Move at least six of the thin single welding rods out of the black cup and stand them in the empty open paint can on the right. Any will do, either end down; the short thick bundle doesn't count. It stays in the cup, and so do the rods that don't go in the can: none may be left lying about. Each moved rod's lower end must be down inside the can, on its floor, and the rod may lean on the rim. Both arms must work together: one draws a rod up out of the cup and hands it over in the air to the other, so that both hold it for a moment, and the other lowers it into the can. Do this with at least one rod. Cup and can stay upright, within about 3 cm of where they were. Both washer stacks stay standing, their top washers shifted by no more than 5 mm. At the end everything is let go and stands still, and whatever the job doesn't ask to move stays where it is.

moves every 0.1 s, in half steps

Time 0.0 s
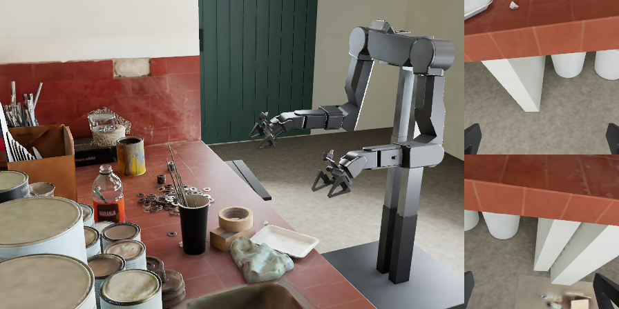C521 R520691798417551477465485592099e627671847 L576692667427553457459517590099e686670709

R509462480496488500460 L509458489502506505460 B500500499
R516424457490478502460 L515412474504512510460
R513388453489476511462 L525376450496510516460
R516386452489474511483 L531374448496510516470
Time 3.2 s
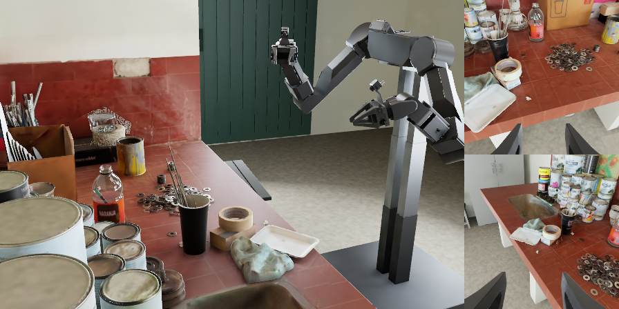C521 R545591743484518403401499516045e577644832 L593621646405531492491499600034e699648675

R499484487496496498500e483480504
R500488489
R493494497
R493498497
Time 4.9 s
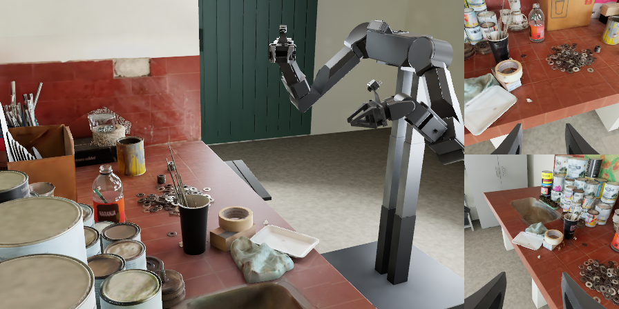C521 R543589740486517402401499514045e573642830 L591621645405531492491499600034e697648673

B519505500
B519505500
B519505500
B520505500
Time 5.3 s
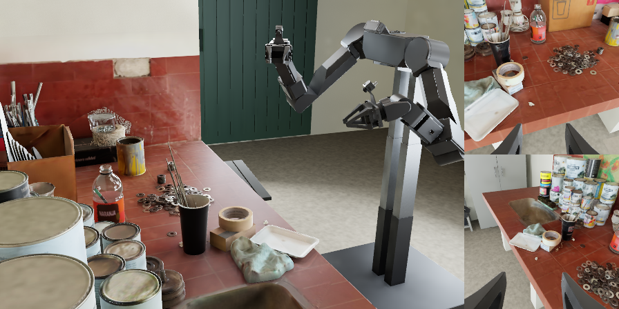C521 R539589737486517402401499514045e569642827 L587621642405531492491499600034e693648671

B520505500
B520505500
B520505500
B519505500
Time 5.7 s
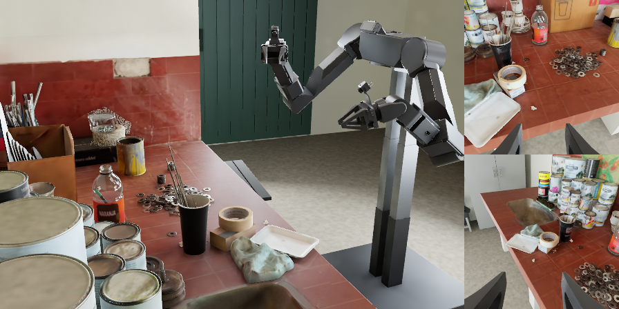C521 R535589735486517402401499514045e565642824 L583621639405531492491499600034e689648668

B519505500
B519505500
B519505500
B519505500
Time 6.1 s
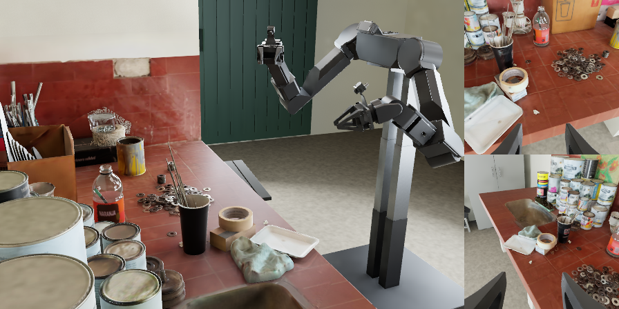C521 R531589732486517402401499514045e561642822 L579621637405531492491499600034e685648665

B520505500
B520505500
B520505500
B520505500
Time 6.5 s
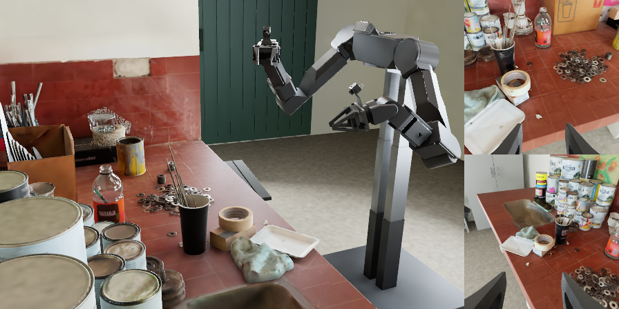C521 R527589729486517402401499514045e557642819 L575621634405531492491499600034e681648662

B519505500
B519505500
B519505500
B519505500
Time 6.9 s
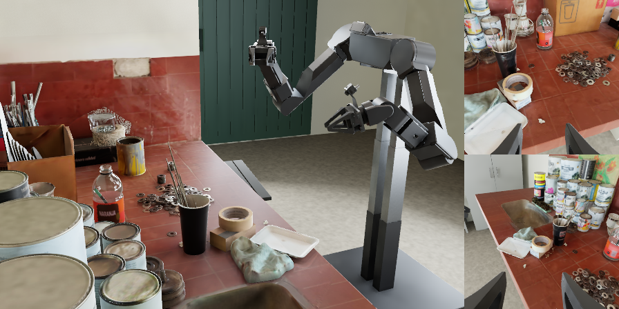C521 R523589726486517402401499514045e553642816 L571621631405531492491499600034e677648660

B519505500
B519505500
B519505500
B520505500
